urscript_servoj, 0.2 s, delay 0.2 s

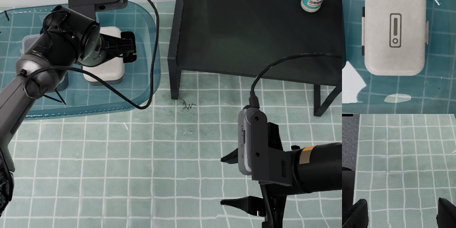R joints 24 58 -47 39 61 -75, 154 -86 234, 11 65 -75, 99 -7 8, 56. L joints -24 111 -89 8 54 -32, 425 131 140, 34 -1 -94, 7 -100 3, 99. Camera -5 9 890, 38 -1 -93, -4 -100 0
servoj([0.4248, 1.0193, -0.8208, 0.6784, 1.0646, -1.3160]) # right
rq_move(113) # right
servoj([-0.4109, 1.9289, -1.5582, 0.1360, 0.9357, -0.5625]) # left
rq_move(1) # left

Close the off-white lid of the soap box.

halt
